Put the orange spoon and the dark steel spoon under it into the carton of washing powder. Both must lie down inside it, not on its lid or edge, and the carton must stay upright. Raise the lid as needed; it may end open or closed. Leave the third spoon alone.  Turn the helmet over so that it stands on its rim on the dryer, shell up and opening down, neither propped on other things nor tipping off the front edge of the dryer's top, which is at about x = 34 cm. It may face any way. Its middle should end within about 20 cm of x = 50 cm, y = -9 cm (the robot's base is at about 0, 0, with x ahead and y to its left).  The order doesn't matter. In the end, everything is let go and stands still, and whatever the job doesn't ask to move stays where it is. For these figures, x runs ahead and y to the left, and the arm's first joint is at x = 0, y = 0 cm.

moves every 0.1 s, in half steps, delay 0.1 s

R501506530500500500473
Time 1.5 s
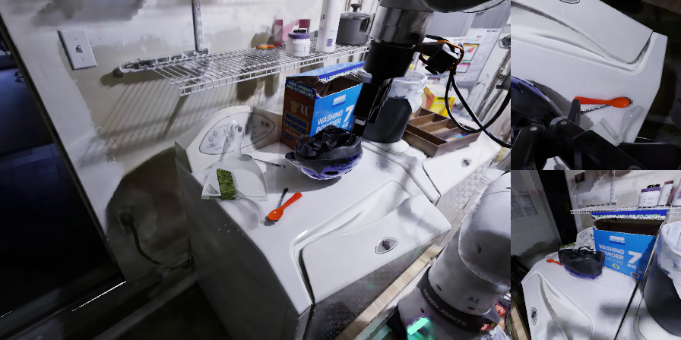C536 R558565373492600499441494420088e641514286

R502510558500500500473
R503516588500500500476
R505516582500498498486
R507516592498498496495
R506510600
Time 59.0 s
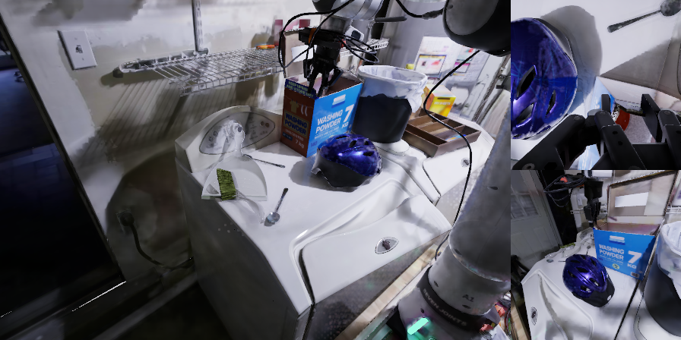C536 R551577464484598493423492564035e594503354

R469518403492480506500
R468522399490480506500
R464528389488478506500
R471522407490480504500
R469528407490480506500
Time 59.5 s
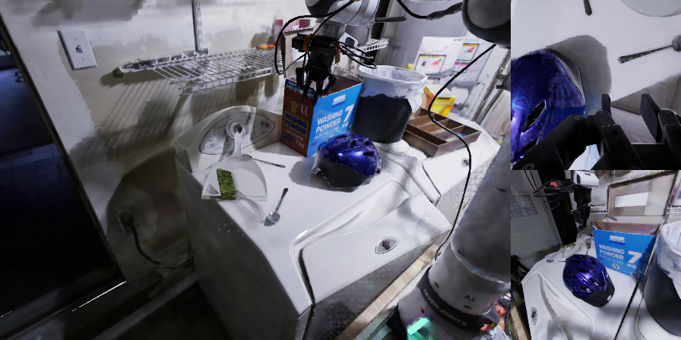C536 R544580451484598486419495558035e595501349

R469534405490480506500
R467540401490480506500
R466550399490480506500
R464556399490480508500
R465558407492480510500
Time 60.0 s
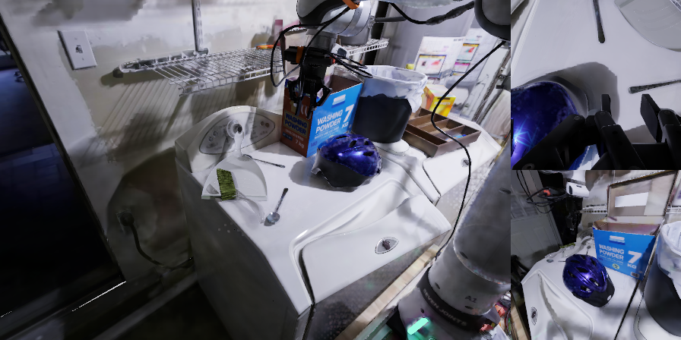C536 R538586439487597478414500552035e595500346

R465566415492482510500
R465574419494484512500
R467576423494484512500
R469582425494484512500
R469584429494486512500
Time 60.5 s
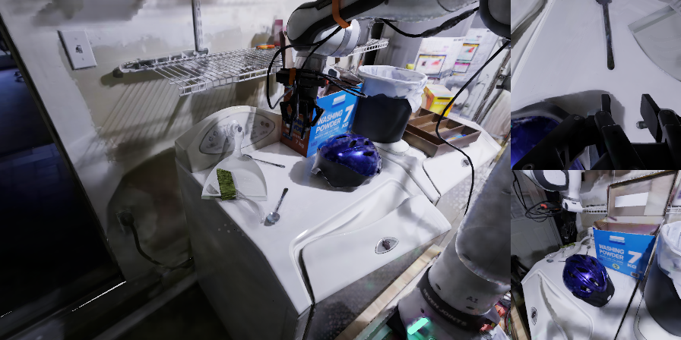C536 R533599427489595472411503545035e594500344

R468590431494486510500
R474570445494488510500
R476574449494488510500
R476578451496490510500
R476584451496490510500
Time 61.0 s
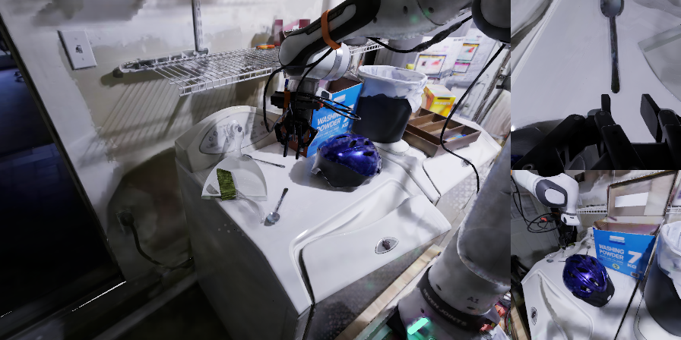C536 R530612419489594468408503540035e592501346

R478576453496490508500
R481570461496492508500
R485562471498492508500
R489554476500494510500
R491546478500494510500
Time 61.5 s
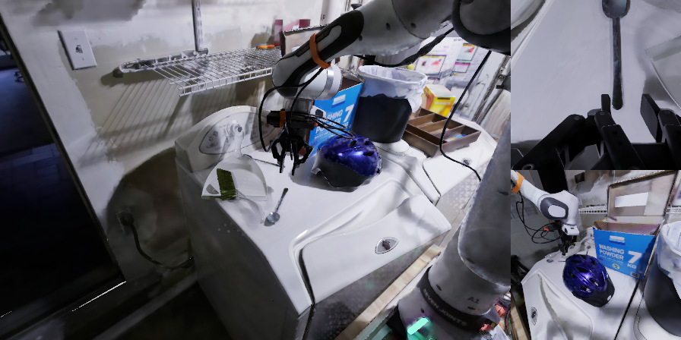C536 R527624415490593465407504537035e588503349

R493540478500496510500
R493534478500496508500
R491530478500496508500
R491528478500496508500
R491528478500496508500
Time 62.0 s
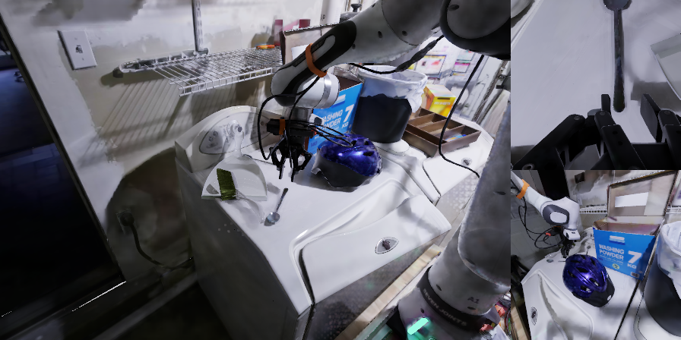C536 R527629415490593465407504537035e586504351

R491528478500496508500
R493522478500496508500
R493516478500496508500
R493512478500496510500
R493510478500496510500
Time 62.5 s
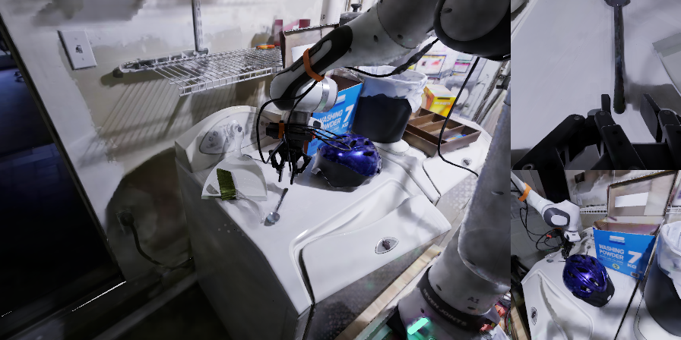C536 R527632415490593465407504537035e585504352

R493510478500496508500
R495510478500496508500
R495510478500496508500
R495510478500496508500
R495510478500496508500
R495510478500496508500
R497508480500496506500
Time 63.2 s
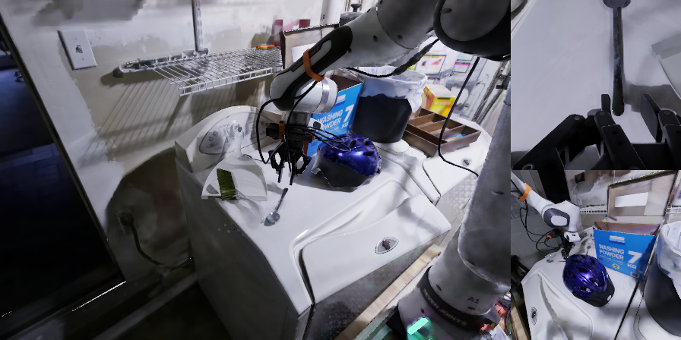C536 R527633414489593465407503537035e585504352

R498502486
R500496492
R500492496
R500492498
R500492498
R502492496
R502492496
R502492496
R502494496
R502494496
R502494498
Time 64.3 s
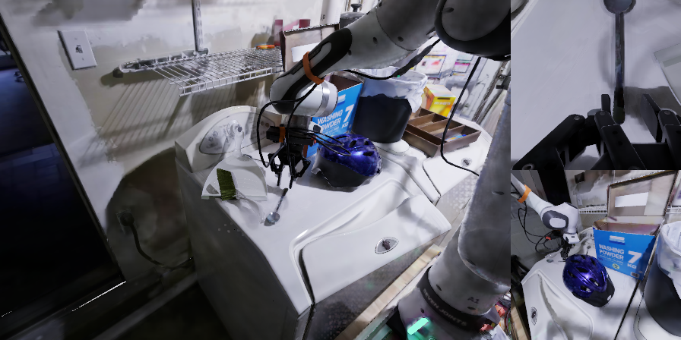C536 R526634413488593465406502535035e585504352

R502494498
R502496498
R502496498
R502496498
R502502500
R502508502
R502512502
R502516502
R500520504
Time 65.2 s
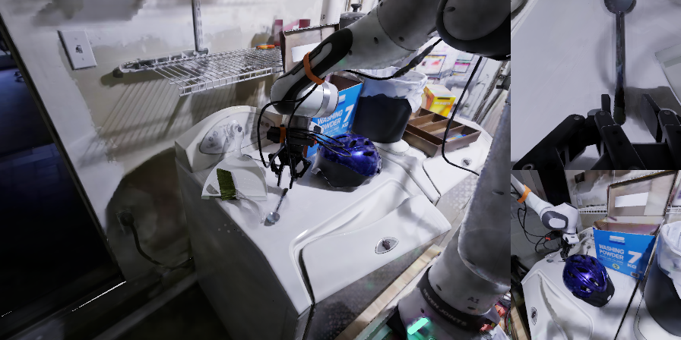C536 R526634412488593465406501535035e585504351

R500520504
R500524506
R500528506
R500528506
R500526506
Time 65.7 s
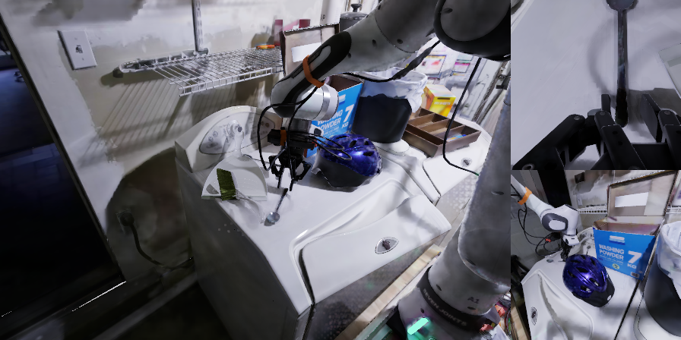C536 R526637412487593465406500535035e585505352

R498526506
R498524506
R498522506
R500522506
R500522506
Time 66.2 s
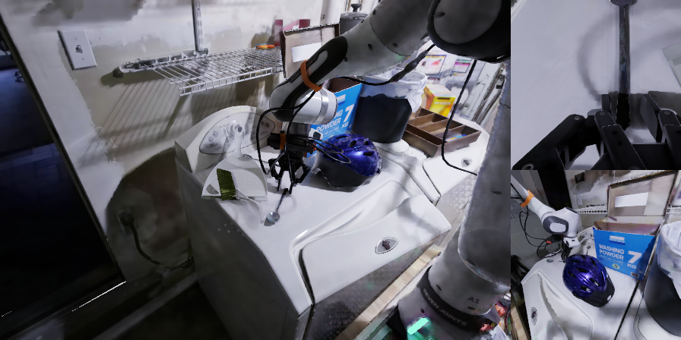C536 R526639412488593465406501535035e584505353

R500522506
R500522506
R500526506
R500530506
R500500500
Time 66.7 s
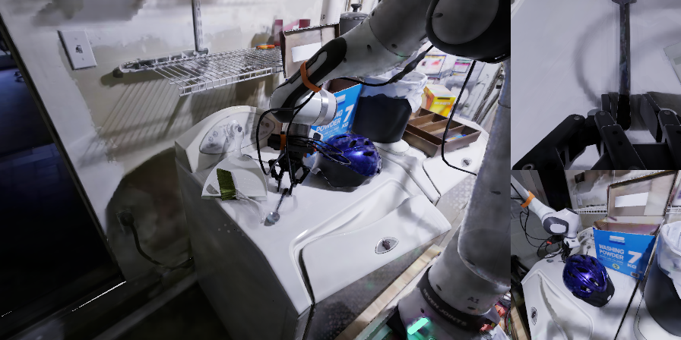C536 R526640412487593465406500535035e583506353

hold
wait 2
R502500502500500500466
R502500502500500500466
R502500502500500500469
R504502500500500500479
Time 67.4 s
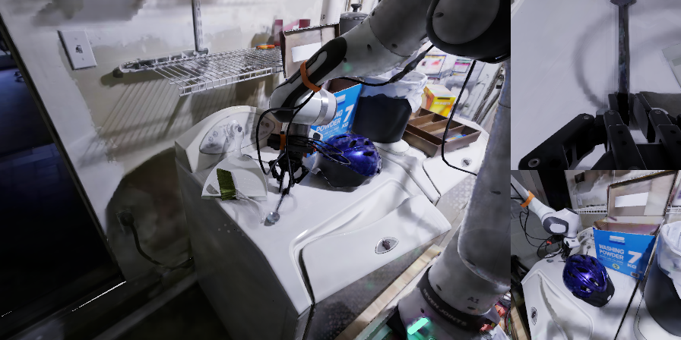C536 R526640412487593465406500535017e584506353

R504502500500500500487
R502502500500500500487
R502502500500500500487
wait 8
R512484502
R522466505
R524422505502502500490
R522382503
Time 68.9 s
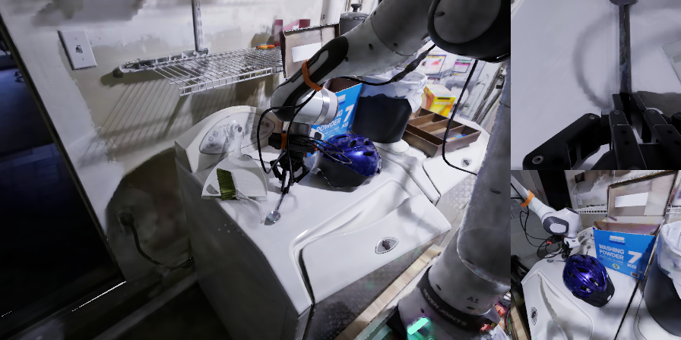C536 R527639413486593465407499536013e585505352

R520350503504504498490
R520332507504508496490
R525330523508514496490
R531334539508518496490
R538344557510522494490
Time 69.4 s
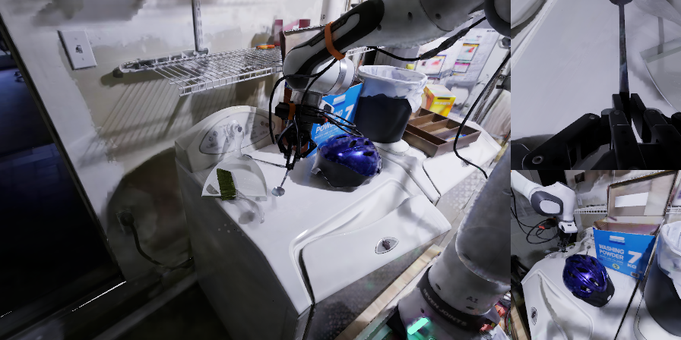C536 R529614416483594470408495538013e595499342

R542352570510524494490
R541358576512526494490
R539362579512526494490
R541368584510526494490
R543374590510526494490
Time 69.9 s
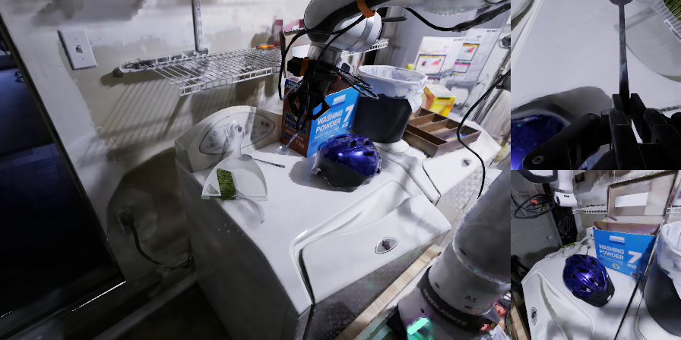C536 R536588429478596483414489550013e602497335

R547386598510526494490
R548396606510526494490
R546416602508522492490
R542436600506520492490
R537450597504520492490
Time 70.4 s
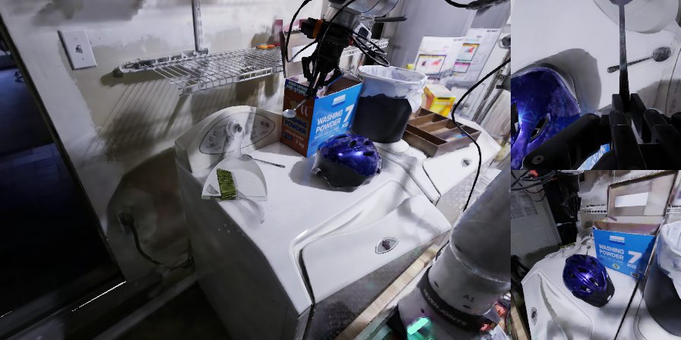C536 R545568446474597496422481559013e604497336

R524470571500514492490
R523476573500514492490
R527474579502516492490
R533470589504518494490
R527474575502514494490
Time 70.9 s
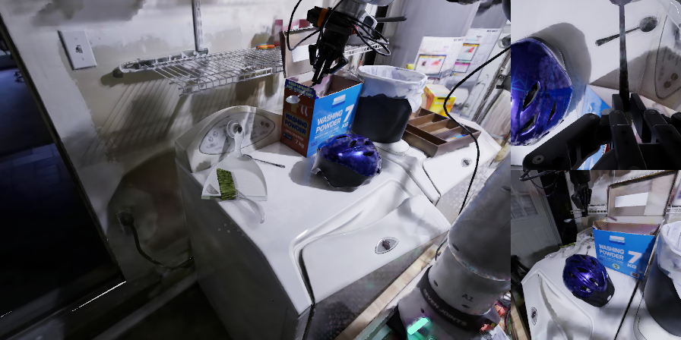C536 R550563459475597503427479564013e602498342

R527474579502514494490
R527474585502514496490
R529472595504516496490
R521476579502514498490
R519476581502514498490
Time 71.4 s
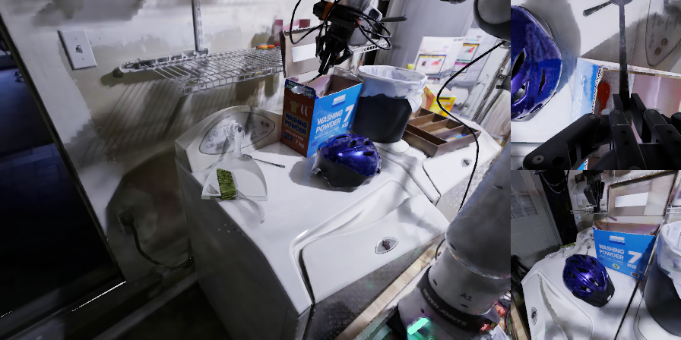C536 R557560471476597509431476568013e599500348

R519474585504514500490
R523470595504516500490
R517474581502514500490
R519474583504514500490
R519474587504514500490
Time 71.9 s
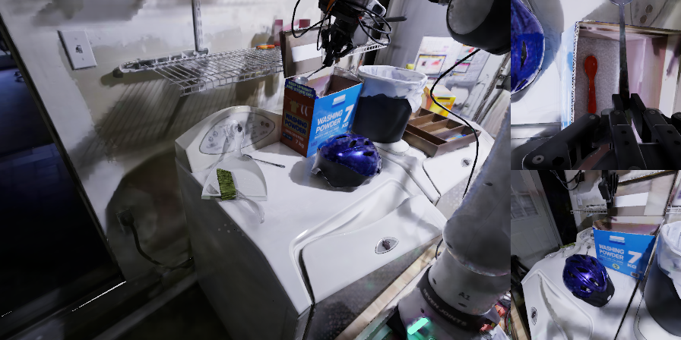C536 R564556486477596516437472572013e597504357

R523470593504516500490
R515474579502512498490
R517482581502514498490
R517488587502514498490
R513492577502514498490
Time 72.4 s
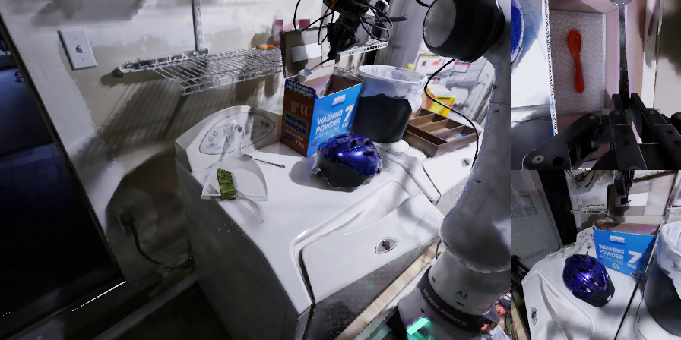C536 R570553499477595522442468575013e596509366

R514518569496512494490
R512544558492512492490
R503568540490508490490
R497582526488506488490
R494582512486506488490
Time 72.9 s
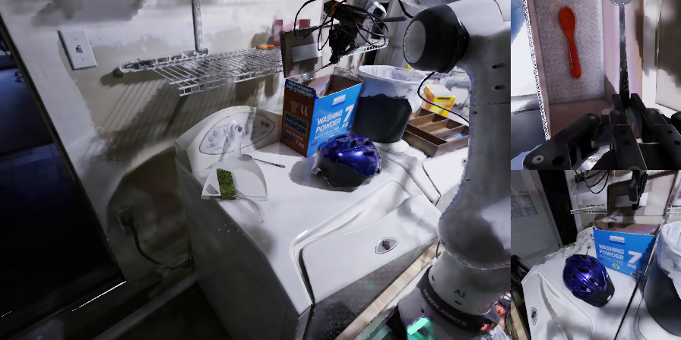C536 R575561509481596522445471578013e595517376

R494580506488504488490
R498580502489504486490
R500580500489504484490
R498584498491504484490
R498586500491504484490
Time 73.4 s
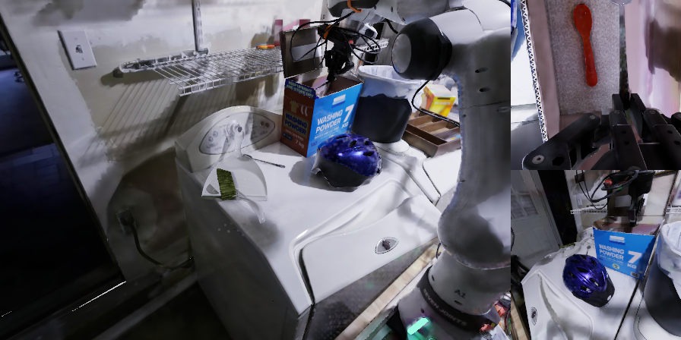C536 R575579509485598513444481580013e593521380

R496578500493504484490
R494580504493504484490
R492582508495504486490
R490566510496504486490
R492562510496504488490
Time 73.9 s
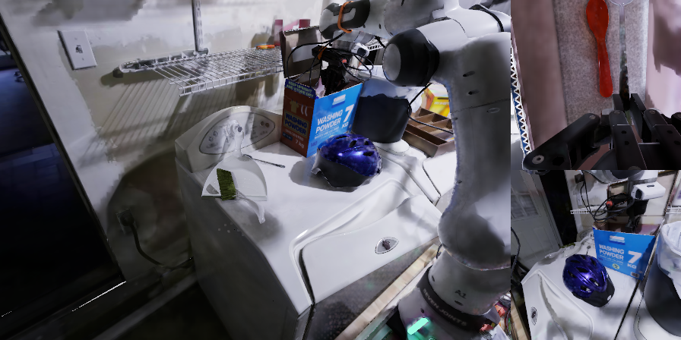C536 R575595508490599507442488581013e591525383

R492554508496504488490
R492546508498506488490
R492532508500504490490
R492526506500504490490
R492522504500504490490
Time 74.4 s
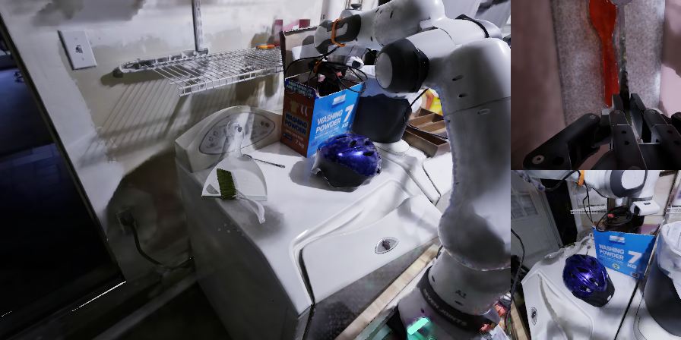C536 R575606509492600504442492581013e589529386

R494520504500504490490
R494518504500504490490
R492516506500504490490
R492516506500504490490
R492516506500504490490
